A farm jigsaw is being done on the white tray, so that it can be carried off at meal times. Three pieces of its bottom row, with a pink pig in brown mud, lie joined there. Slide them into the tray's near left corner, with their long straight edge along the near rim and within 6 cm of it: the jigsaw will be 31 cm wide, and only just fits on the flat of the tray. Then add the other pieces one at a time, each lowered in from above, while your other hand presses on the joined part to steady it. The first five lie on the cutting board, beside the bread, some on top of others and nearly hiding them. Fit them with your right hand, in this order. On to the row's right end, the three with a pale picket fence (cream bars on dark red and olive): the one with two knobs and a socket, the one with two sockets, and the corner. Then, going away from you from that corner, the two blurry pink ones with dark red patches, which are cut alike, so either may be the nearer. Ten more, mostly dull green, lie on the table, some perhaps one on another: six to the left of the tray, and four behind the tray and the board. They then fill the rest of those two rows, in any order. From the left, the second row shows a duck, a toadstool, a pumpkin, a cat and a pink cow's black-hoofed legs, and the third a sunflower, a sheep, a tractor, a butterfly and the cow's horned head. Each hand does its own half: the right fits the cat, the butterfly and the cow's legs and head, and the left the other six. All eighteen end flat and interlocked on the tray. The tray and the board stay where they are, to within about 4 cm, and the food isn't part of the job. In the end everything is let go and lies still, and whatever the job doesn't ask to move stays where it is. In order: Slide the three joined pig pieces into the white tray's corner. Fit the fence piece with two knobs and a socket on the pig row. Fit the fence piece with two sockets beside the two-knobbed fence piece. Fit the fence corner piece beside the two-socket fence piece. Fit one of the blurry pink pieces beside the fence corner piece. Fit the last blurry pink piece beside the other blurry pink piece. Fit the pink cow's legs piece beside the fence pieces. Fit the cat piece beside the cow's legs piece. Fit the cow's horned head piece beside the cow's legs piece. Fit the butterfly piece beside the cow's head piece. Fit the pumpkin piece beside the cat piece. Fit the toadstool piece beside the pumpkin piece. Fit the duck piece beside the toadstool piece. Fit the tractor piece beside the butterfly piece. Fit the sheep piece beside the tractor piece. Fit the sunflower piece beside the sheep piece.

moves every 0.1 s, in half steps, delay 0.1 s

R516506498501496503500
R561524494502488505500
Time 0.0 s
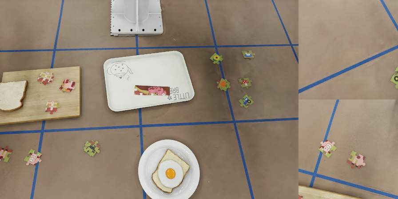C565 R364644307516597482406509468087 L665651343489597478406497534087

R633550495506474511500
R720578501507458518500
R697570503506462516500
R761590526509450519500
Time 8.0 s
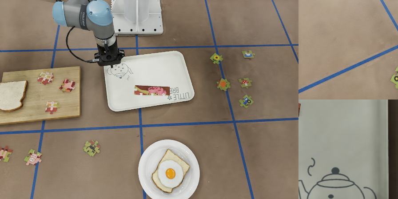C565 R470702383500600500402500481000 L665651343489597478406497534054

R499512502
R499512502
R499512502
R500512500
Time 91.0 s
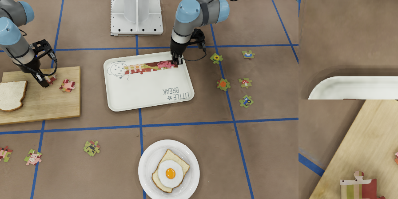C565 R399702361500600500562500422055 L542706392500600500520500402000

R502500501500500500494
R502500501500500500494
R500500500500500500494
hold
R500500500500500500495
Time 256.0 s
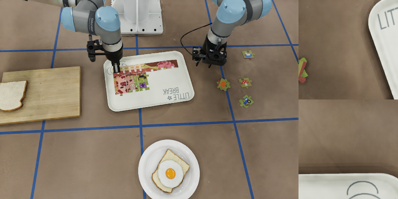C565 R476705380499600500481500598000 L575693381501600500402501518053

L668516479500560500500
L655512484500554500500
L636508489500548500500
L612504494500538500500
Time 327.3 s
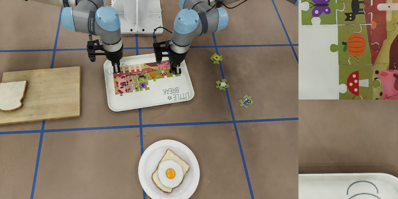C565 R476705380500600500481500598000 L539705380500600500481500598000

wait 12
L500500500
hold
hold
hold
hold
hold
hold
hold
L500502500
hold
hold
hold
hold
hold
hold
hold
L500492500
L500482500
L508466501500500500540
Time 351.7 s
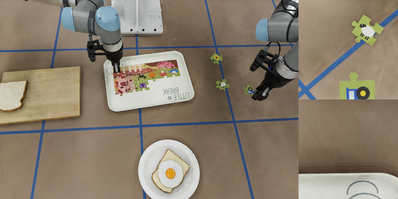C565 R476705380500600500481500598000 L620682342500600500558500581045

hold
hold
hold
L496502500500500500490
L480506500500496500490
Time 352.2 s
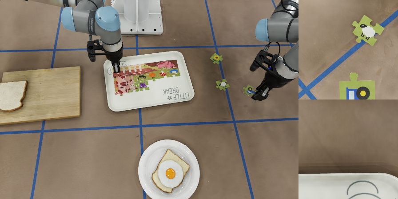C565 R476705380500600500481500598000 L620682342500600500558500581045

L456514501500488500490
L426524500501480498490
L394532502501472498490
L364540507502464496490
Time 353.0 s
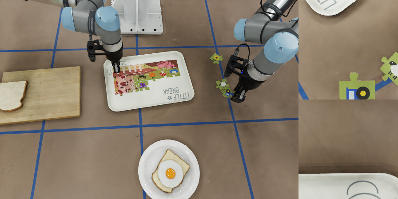C565 R476705380500600500481500598000 L597688343502600500541499591045

L269548555498442499490
L265544564498442499490
L268538574499442502490
L276532579499444502490
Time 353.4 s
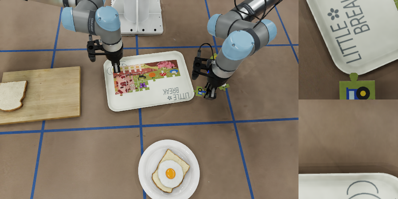C565 R476705380500600500481500598000 L570693348502600500518499598045

L291526584499448502490
L312520582499452502490
L337514575499458502490
L367510565499466502490
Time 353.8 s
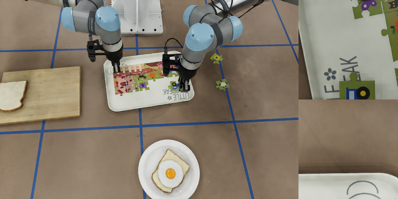C565 R476705380500600500481500598000 L544697358501600500497500600045

L402506549499474502490
L437504534499484502490
L465502520499490502490
L482502512
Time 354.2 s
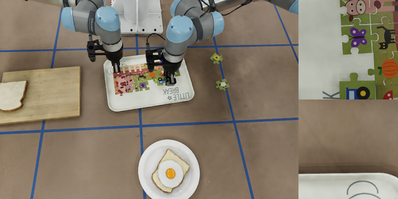C565 R476705380500600500481500598000 L531698364500600500485500599045

L491502507
L494500504
L495500502
hold
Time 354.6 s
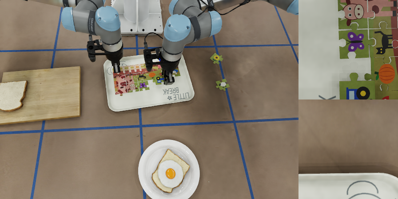C565 R476705380500600500481500598000 L530698365500600500483500599045

hold
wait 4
L488514497
L466540492500496500490
L454554491500494500490
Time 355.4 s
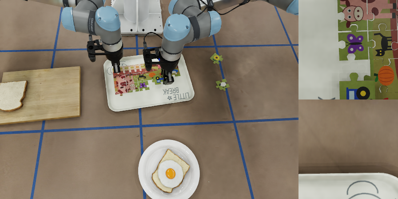C565 R476705380500600500481500598000 L529698365500600500483500599045

L459548493500494500490
L471536496
L484520497
L492512499
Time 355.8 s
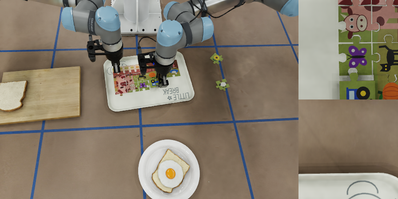C565 R476705380500600500481500598000 L524703364500600500481500598045

L498506499
hold
hold
hold
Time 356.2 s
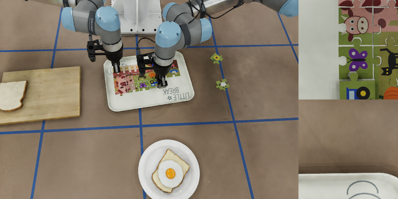C565 R476705380500600500481500598000 L524704364500600500481500598045

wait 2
L500502500
hold
L500506500
L500506500
L500506500
L500506500
hold
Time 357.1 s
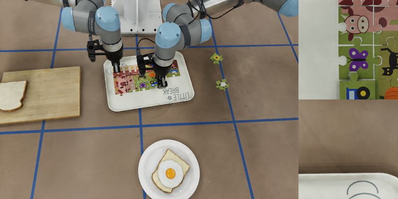C565 R476705380500600500481500598000 L524705364500600500481500598045

hold
hold
hold
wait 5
L500498500500500500514
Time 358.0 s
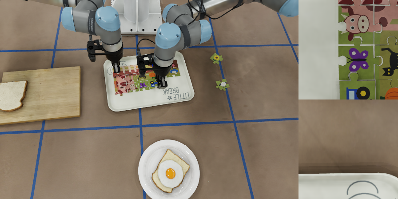C565 R476705380500600500481500598000 L524706364500600500481500598045

L500498500500500500510
L500498500500500500510
L500498500500500500510
L500488500
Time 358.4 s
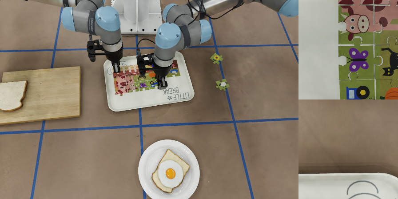C565 R476705380500600500481500598000 L524706364500600500481500598053

L500478500
L500462500
L501446498
L502434496
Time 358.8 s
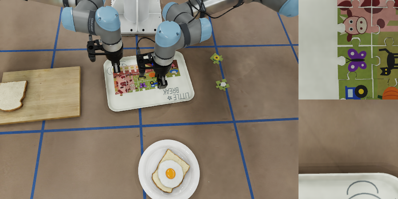C565 R476705380500600500481500598000 L523704364500600500481500598054

L502428496
L502424496
L501422498
L501440498
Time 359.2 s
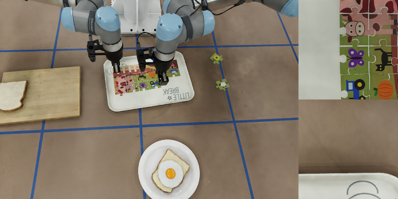C565 R476705380500600500481500598000 L524696364500600500481500598054

L501458498
L501476498
L501486498
L501494498
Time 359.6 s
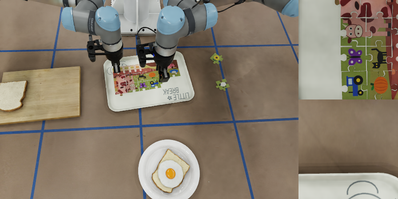C565 R476705380500600500481500598000 L524690364500600500481500598054

hold
hold
L501504498
L500504500
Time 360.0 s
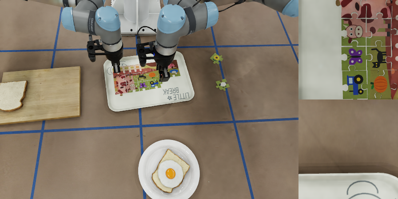C565 R476705380500600500481500598000 L524689364500600500481500598054

L500504500
L500504500
L500504500
hold
hold
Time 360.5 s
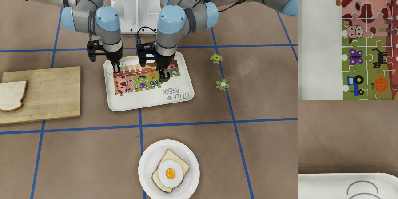C565 R476705380500600500481500598000 L524689364500600500481500598054

hold
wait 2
L499500502500544500500
L499500502501590498500
L500500500501634498500
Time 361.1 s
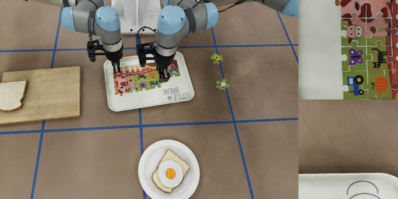C565 R476705380500600500481500598000 L524689364500600500485500599054

L500500500501662498500
L500500500500676500500
L502500501500684500500
L502500501500690500500
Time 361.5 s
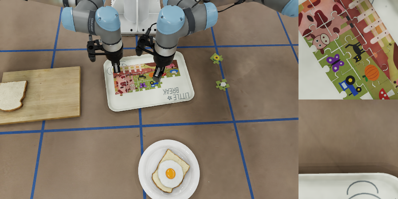C565 R476705380500600500481500598000 L523689364500600500544500590054

L502500501500694500500
L502500501500700500500
L502500501500704500500
L502500501500664500500
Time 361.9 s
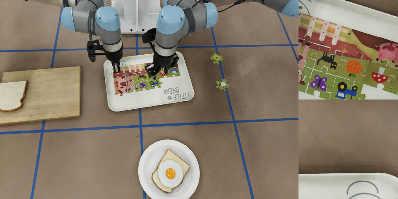C565 R476705380500600500481500598000 L523689364500600500591500540054

L502500501500624500500
L502500501500584500500
L502500501500548500500
L502500501500524500500
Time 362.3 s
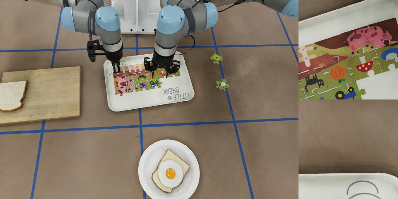C565 R476705380500600500481500598000 L524689364500600500599500486054

L507502499500512500500
L519504497500512500500
L537510494500516500500
L559514489500524500500
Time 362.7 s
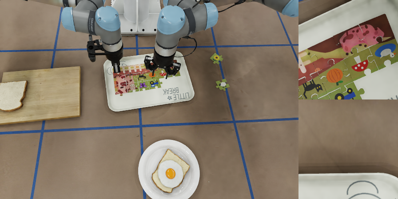C565 R476705380500600500481500598000 L524689364500600500597500476054

L584518482500534500500
L606522481500544500500
L627524479500554500500
L641526481500560500500
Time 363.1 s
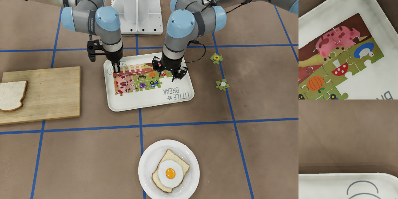C565 R476705380500600500481500598000 L533692363500600500592500461054

L654524482500566500500
L661522485500570500500
L664518488500570500500
L664514493500570500500
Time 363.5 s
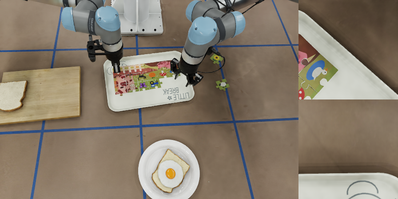C565 R476705380500600500481500598000 L551695360500600500577500436054

L658510497500568500500
L648506501500564500500
L634504503500558500500
L616502504500550500500
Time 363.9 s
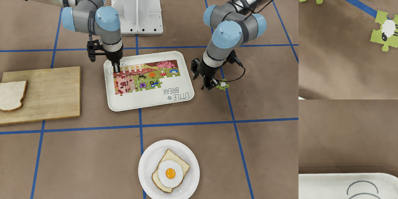C565 R476705380500600500481500598000 L570697360500600500554500416054

L596500505500540500500
L570498504500526500500
L545498502500514500500
L526498500
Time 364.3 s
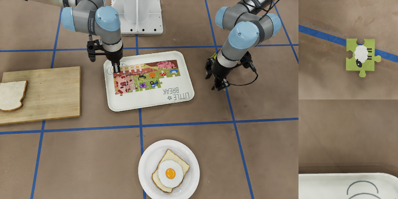C565 R476705380500600500481500598000 L582697361500600500536500407054

L513498499
L507498499
L505498498
L503498499
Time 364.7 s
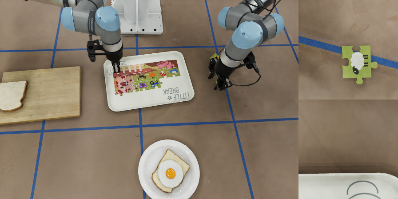C565 R476705380500600500481500598000 L584697361500600501533500406054

hold
hold
hold
hold
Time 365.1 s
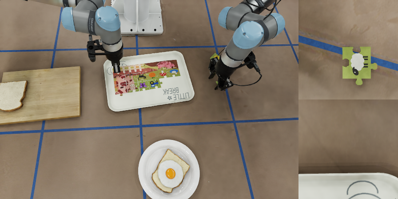C565 R476705380500600500481500598000 L584697361500600500535500406054

hold
L517518505
L554554517
L573570523
L567566522
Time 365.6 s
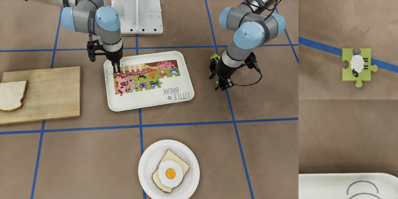C565 R476705380500600500481500598000 L586698361500600500536500407054

L549548519
L528530512
L515516506
L507510503
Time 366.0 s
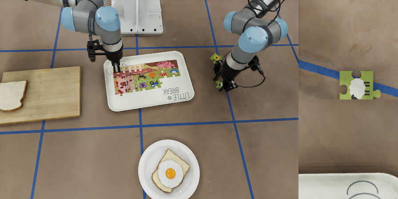C565 R476705380500600500481500598000 L593705363500600500535500407054

L506506502
L503504503
hold
hold
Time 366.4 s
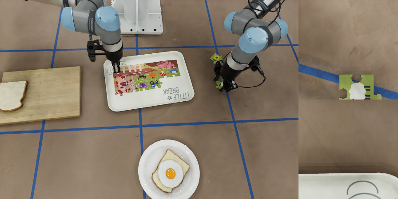C565 R476705380500600500481500598000 L593705364500600500535500406054

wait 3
L498500499
L498502499
L498504499
L498506499
L498508499
L498508499
L498508499
L498506499
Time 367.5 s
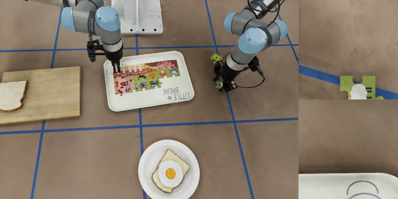C565 R476705380500600500481500598000 L594706364500600500535500406054

hold
hold
hold
L498500499500502500495
L500500500500500500495
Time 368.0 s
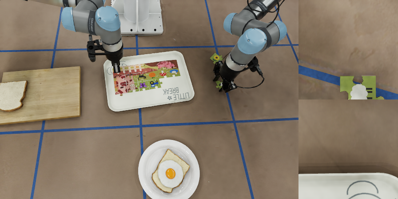C565 R476705380500600500481500598000 L593707364500600500535500406054

L500500500500502500495
hold
L500500500500500500493
L502496501500500500494
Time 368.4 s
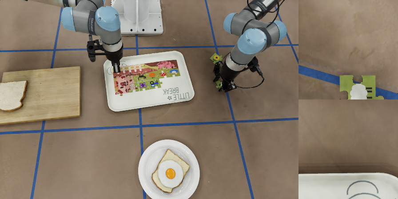C565 R476705380500600500481500598000 L593707364500600500535500406050

L502496501500500500494
L502496501500500500494
L502498501500500500493
L502498501500500500494
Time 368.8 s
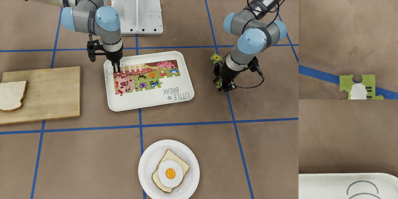C565 R476705380500600500481500598000 L593707364500600500535500406045

L502498501500500500494
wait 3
L500488500
L500478500
L500456500500484500490
L501438498500468500490
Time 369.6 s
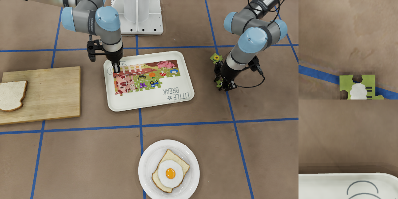C565 R476705380500600500481500598000 L593706364500600500535500406045

L501422498500452500490
L501412498500442500490
L500430500500406500490
L500452500500374500490
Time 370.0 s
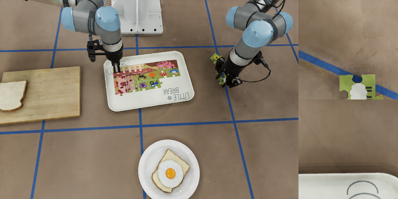C565 R476705380500600500481500598000 L594697364500600500550500414045

L500472500500346500490
L500486500500328500490
L500494500500318500490
L500498500500312500490
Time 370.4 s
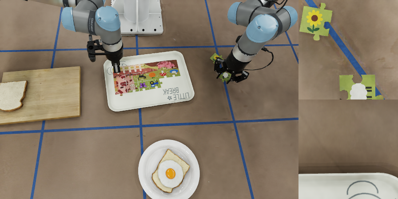C565 R476705380500600500481500598000 L594693364500600500589500455045

L500500500500306500490
L500500500500302500490
L498500499500342500490
L498500499500382500490
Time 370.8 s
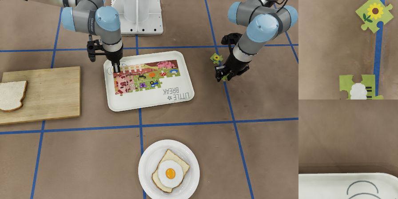C565 R476705380500600500481500598000 L594692364500600500597500523045

L498500499500422500490
L499500497500456500490
L499500497500478500490
L499500497500490500490
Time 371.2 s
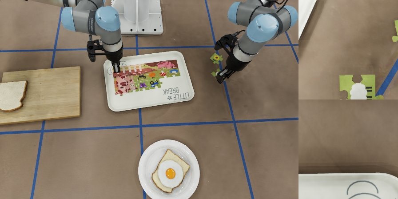C565 R476705380500600500481500598000 L593692364500600500581500559044

hold
hold
hold
hold
